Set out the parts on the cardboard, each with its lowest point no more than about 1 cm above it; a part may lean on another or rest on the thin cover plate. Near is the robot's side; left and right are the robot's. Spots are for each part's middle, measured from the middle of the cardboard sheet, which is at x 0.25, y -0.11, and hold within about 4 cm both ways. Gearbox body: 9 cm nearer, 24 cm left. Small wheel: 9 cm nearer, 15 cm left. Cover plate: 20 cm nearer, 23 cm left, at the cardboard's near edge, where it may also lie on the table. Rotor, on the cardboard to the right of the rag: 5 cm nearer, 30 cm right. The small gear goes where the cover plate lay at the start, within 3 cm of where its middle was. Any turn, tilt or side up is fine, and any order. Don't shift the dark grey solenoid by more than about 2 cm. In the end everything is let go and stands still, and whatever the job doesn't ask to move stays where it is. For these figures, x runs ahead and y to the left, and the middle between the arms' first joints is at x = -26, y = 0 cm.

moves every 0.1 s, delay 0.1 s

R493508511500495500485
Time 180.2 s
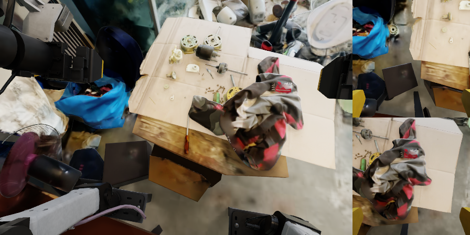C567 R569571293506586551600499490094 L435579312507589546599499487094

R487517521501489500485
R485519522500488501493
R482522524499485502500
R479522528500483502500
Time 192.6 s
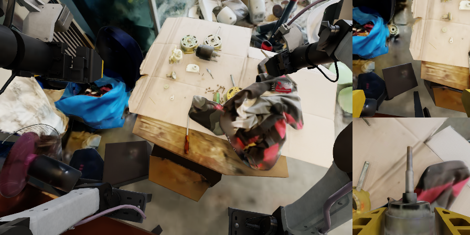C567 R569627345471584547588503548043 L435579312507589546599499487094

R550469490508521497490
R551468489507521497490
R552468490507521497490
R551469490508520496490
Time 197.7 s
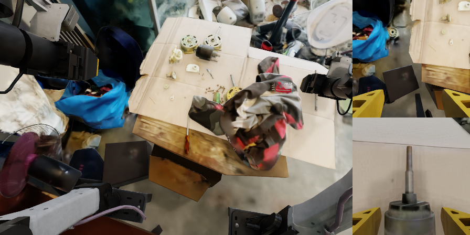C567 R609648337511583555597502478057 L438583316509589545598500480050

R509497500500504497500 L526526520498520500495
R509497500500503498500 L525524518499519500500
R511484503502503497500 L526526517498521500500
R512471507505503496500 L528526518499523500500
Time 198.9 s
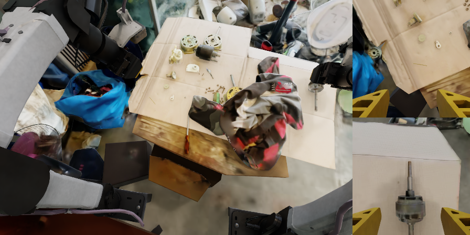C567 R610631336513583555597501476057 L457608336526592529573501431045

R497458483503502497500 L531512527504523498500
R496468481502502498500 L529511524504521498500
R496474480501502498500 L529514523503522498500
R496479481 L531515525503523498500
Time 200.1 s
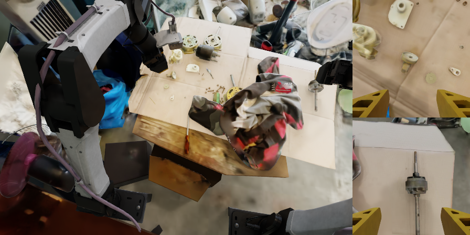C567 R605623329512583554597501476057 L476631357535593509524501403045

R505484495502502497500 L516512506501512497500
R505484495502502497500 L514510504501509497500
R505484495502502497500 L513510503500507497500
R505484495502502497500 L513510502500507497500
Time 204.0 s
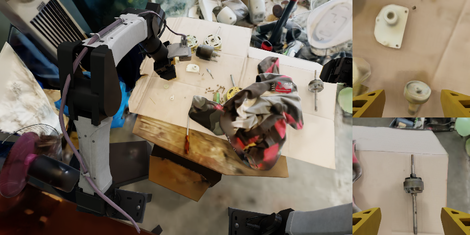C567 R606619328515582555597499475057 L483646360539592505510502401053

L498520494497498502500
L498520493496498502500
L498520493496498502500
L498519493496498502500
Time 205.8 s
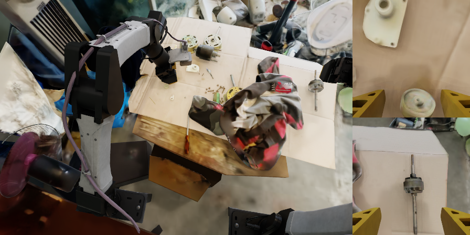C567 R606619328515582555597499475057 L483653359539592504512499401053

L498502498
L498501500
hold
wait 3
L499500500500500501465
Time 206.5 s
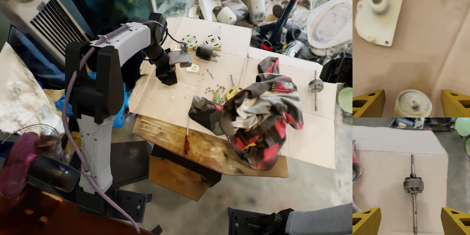C567 R606619328515582555597499475057 L483653359538592503512499401053

L499500500500500500465
L500500500500500500483
L500500500500500500490
L500500500500500500490
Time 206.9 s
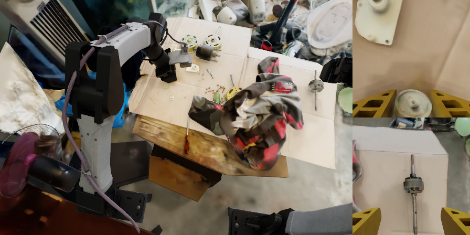C567 R606619328515582555597499475057 L482653359538593504512499401030

L500500500500500500490
L501490504502500499490
L502480508504500499490
L503470508505500498490
L504459509507500498490
L509454504507504498490
L515449498508508498490
L523453490508514498490
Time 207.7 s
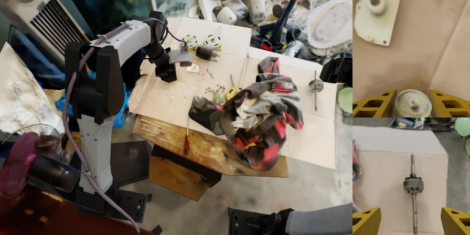C567 R606619328515582555597499475057 L483651357537593501511497401030

L528461482507519497490
L523468487507517497490
L523477485507518497490
L523481483506519497490
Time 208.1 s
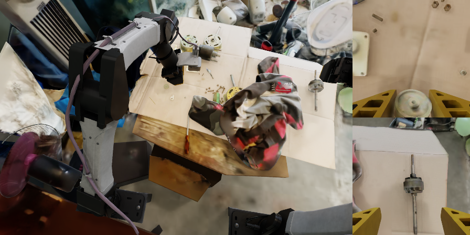C567 R606619328515582555597499475057 L491647351536593496494498400030

L520482484504517497490
L517489486503515497490
L512495491502512497490
L509499493501510497490
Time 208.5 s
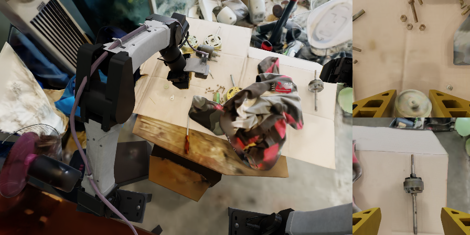C567 R606619328515582555597499475057 L497648346535593491479499402030

L508503492500509497490
L508506492499508498490
L506509492498506498490
L505510495498505498490
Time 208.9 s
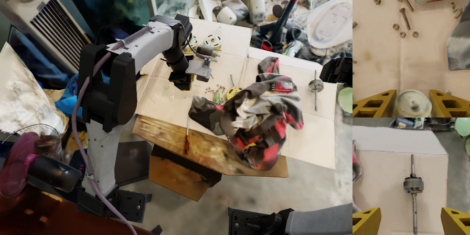C567 R606619328515582555597499475057 L499649345535593490473499404030

L503510497498504498490
L504510498499503498490
L505509499500503497490
L504505498499503497490
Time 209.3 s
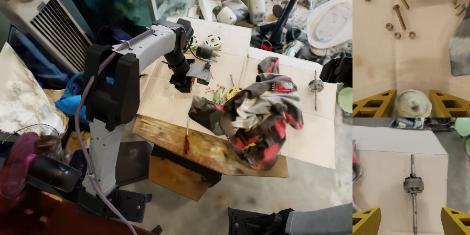C567 R606619328515582555597499475057 L499652345535593489472499404030

L503503496498503498490
L503502496499502498490
L503500497499502498490
L503499497499502498490
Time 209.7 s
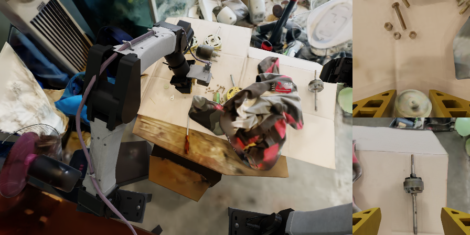C567 R606619328515582555597499475057 L499653345534593488471499404030

L503498497499502498490
L503498497499502498490
L503498497499502498490
L503498497499502498490
L503498497499502498490
L503498498499502497490
L503499499
hold
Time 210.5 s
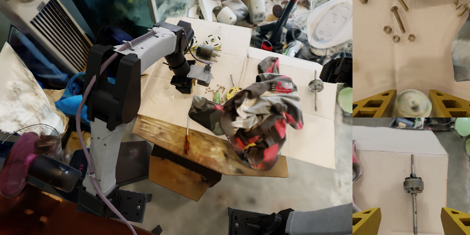C567 R606619328515582555597499475057 L500653344536593488470499405030

hold
hold
hold
L500500501500500500518
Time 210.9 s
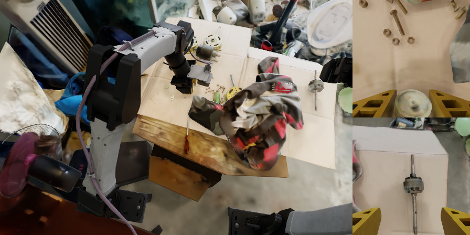C567 R606619328515582555597499475057 L501653344536592487469499405030

L499500501500500500518
L499499501501500500512
L499499501
L499499501
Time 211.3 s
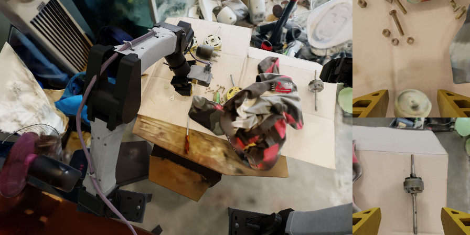C567 R606619328515582555597499475057 L501653344536592487469499405046

hold
L501480504503499499500
L503461509506499498500
L503455509505494498500
L503451511506488498500
L502453511505481498500
L502454513505476498500
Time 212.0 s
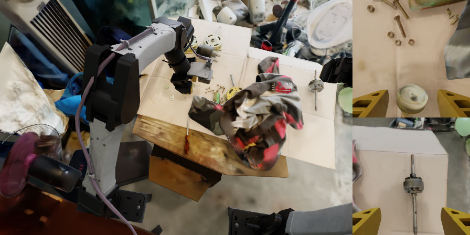C567 R606619328515582555597499475057 L501647344537592489475498403046

L501459514504473498500
L499466514503471499500
L498472513502470500500
L497475514502470501500
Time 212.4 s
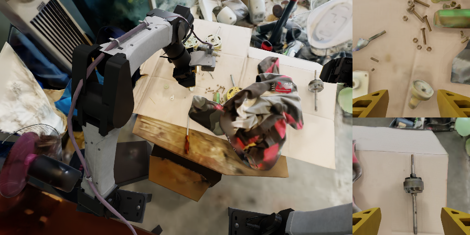C567 R606619328515582555597499475057 L502641348540591499500500400046

L497474516502470501489
L498472519503469500489
L499473522504469500494
L500474525505469500500
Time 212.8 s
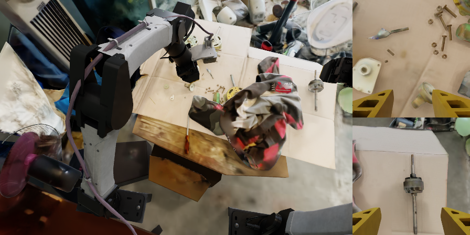C567 R606619328515582555597499475057 L501640351538592508527498404036

L500478525504469500500
L500483526504469500500
L500485527504469500500
L499487527504469501500
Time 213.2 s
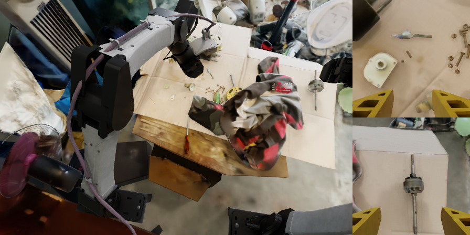C567 R606619328515582555597499475057 L502639355534592518551498414036

L499492526503469501500
L498497524502469502500
L496501523502469502500
L496502522502469502500
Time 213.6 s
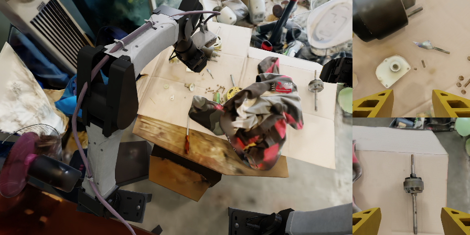C567 R606619328515582555597499475057 L502640359527593525572498431036

L496498519503476502500
L496497517504481502500
L497496515504485502500
L497497514505487502500
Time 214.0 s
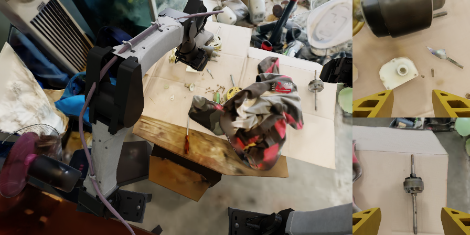C567 R606619328515582555597499475057 L502642361521594527583498445036

L498499514505488502500
L498500513505489502500
L497501512504490502500
L497498511504492502500
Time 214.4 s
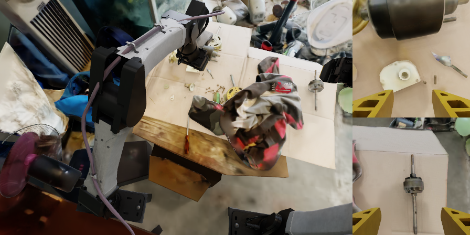C567 R606619328515582555597499475057 L503645362518594529587498451036

L497494511504494501500
L498491511505495501500
L498490511505496501500
L498490511505496501500
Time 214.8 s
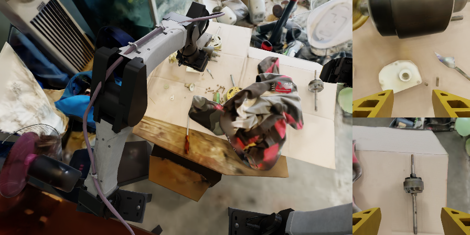C567 R606619328515582555597499475057 L502646362518594528588498453036

L498490511505496501500
L498490511505496501500
L498490511505496501500
L498490511505496501500
L498490511505497501500
L498492509505497501500
L498495506503498501500
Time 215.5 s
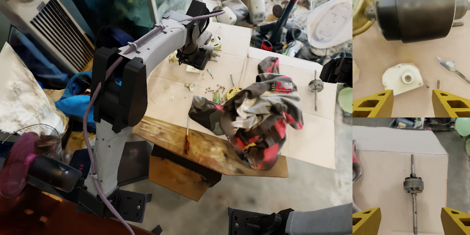C567 R606619328515582555597499475057 L502644363517594531589499454036

L498496504
L498497503
L498497503
L498497502
L498497502
L498497502
L498497502
L498497502
L499497502
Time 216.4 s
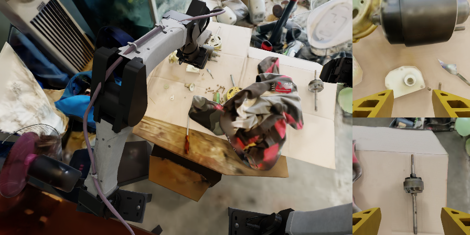C567 R606619328515582555597499475057 L502644364516593532589500455036

L499497502
L500498501
hold
hold
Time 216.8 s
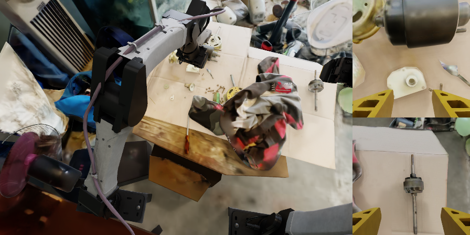C567 R606619328515582555597499475057 L502643365516593533590501455036

L500507501
L500512502
L499517502
L498520499
L497522497
L496523496497500502500
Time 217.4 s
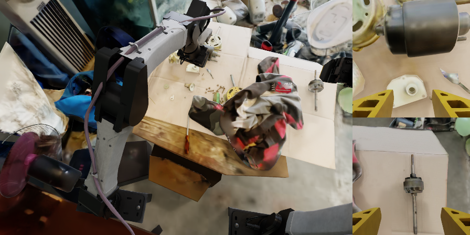C567 R606619328515582555597499475057 L503645367517592536590500455036

L495524495497500502500
L495525494496500502500
L495525494496500502500
L495523494497500502500
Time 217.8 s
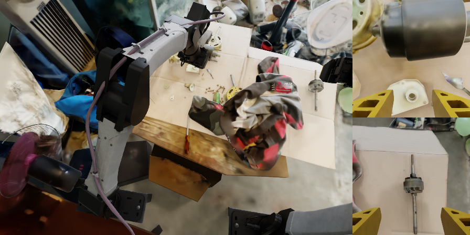C567 R606619328515582555597499475057 L504647367517592536590500455036

L495519494497500502500
L495516493496500502500
L495514493497500502500
L495514494497500502500
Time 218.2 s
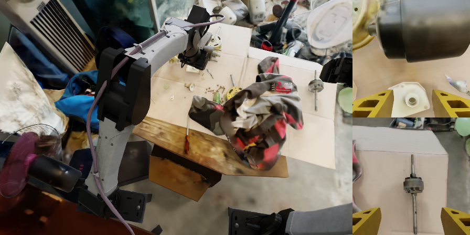C567 R606619328515582555597499475057 L504649368517592536590501456036

L495513494497500502500
L495513494497500502500
L495513494497500502500
L495513494497500502500
L495513494497500502500
L496512494497500502500
L497509496
L498504498
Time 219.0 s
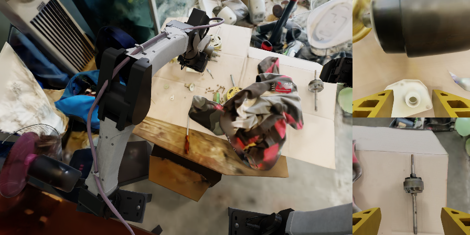C567 R606619328515582555597499475057 L503652366516593534590501456036

L499501498
L499501499
L499501499
L499501498
L499501499
L499501499
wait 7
L499501499500500500470
L499500499500500500470
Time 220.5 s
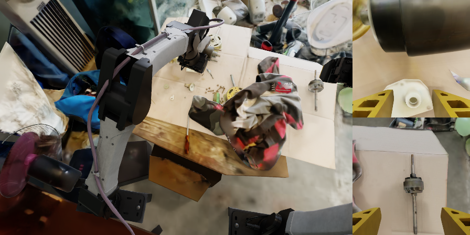C567 R606619328515582555597499475057 L503652366515593533590501456027

L500500499500500500488
L499500500500500500493
L499500500500500500493
L499500500500500500493
L501480504503500498490
L503461508505500497490
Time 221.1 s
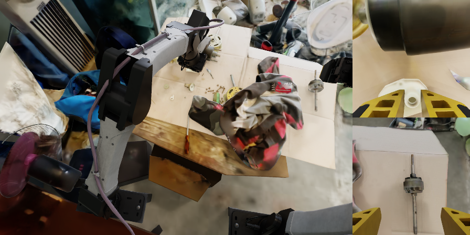C567 R606619328515582555597499475057 L503652366515593533590501456014

L497448497504500497490
L493435489505500497490
L489435480507500496490
L485443474508500496490
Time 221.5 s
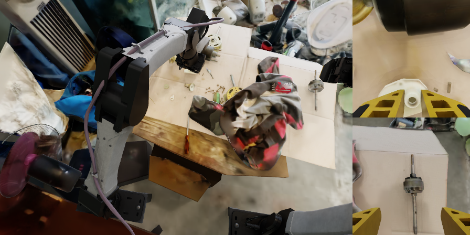C567 R606619328515582555597499475057 L499645360514594530590501456014

L483457470507499496490
L489471480505499497490
L488479479505499497490
L487483477506499497490
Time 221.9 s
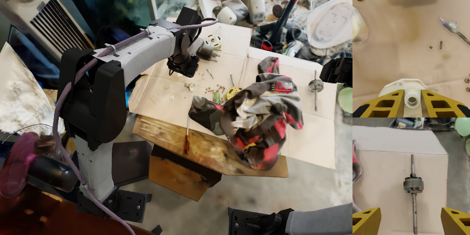C567 R606619328515582555597499475057 L494640351515594532590501456014

L482483468505499497490
L490477481506499497490
L490478481506499497490
L488482478506499496490
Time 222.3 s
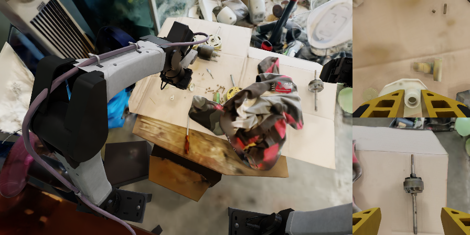C567 R606619328515582555597499475057 L488642341514594532590501456014

L484486469505499497490
L490483481505499497490
L491484482505499496490
L489489478506499496490
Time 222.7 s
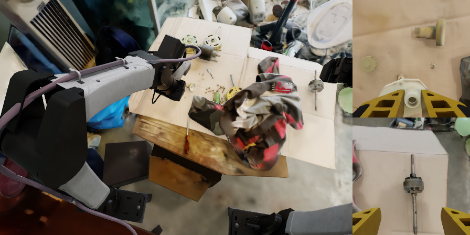C567 R606619328515582555597499475057 L483643332514594532590501456014

L485493471505499497490
L491489481505499497490
L495493488504499497490
L497498492504499497490
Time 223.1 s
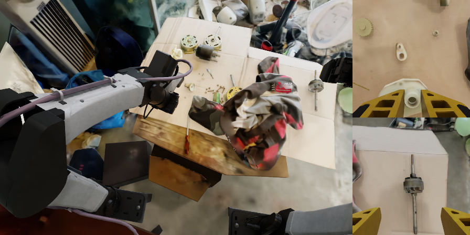C567 R606619328515582555597499475057 L478645322514594532590501456014

L496502491503499498490
L497500493503500498490
L500496497504500498490
L502490501504500497490
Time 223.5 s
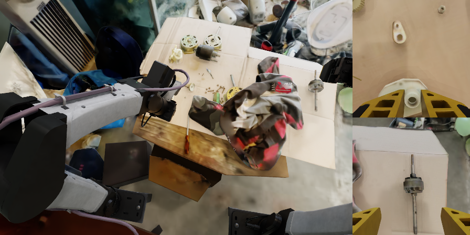C567 R606619328515582555597499475057 L475651317513594530590501457014

L503490504505500497490
L504492505505500497490
L504494505504500497490
L504496505504500498490
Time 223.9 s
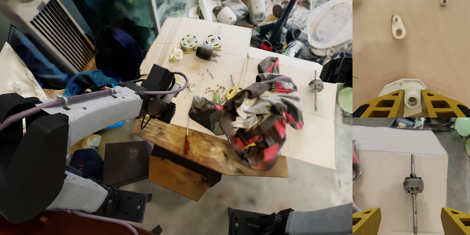C567 R606619328515582555597499475057 L475651317513594531590501457014

L504498504503500498490
L503500503
L503499502
L503498502
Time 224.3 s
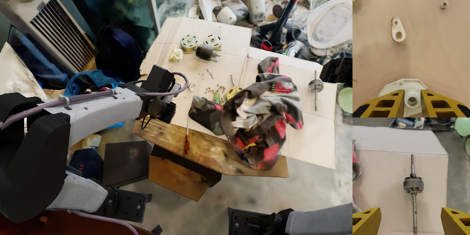C567 R606619328515582555597499475057 L475652317514594532590501457014

L503496502
L503496503
L503496503
L503496503
L503496503
L503496503
L502496502
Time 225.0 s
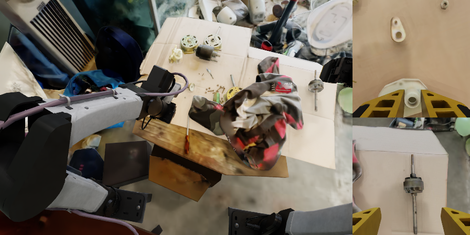C567 R606619328515582555597499475057 L475652318514594532590501457014

L502497501
L502497501
L502497501
L502497501
L502497501
L502497501
L502497501
L502497501
L502497501
L501497501
L501497501
L501497501
L501497501
L501497501
L501497501
L501497501
L501497501501500499517
L501497501501500499517
L500498501501500499513
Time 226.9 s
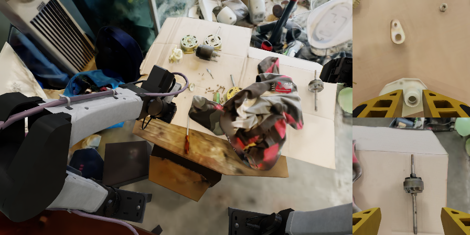C567 R606619328515582555597499475057 L476652318515593533590501457029

hold
hold
hold
L502483505503500499500
L505466511506500497500
